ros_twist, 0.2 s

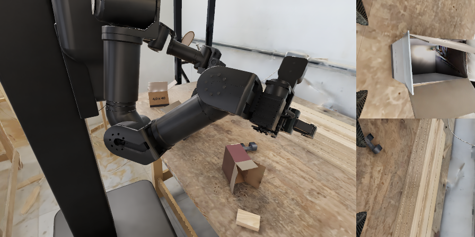R 380 -434 252, 75 33 -57, 40 -92 1, 95. L 378 23 67, -46 -19 -87, -39 92 0, 95. Camera -114 -754 576, 37 78 -51, 90 -43 0

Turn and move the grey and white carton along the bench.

right_twist: {linear: {x: 0.000, y: 0.000, z: 0.000}, angular: {x: 0.00, y: 0.00, z: 0.00}}
right_gripper: {position: 0.095}
left_twist: {linear: {x: -0.036, y: -0.012, z: -0.025}, angular: {x: -0.01, y: 0.05, z: 0.00}}
left_gripper: {position: 0.095}
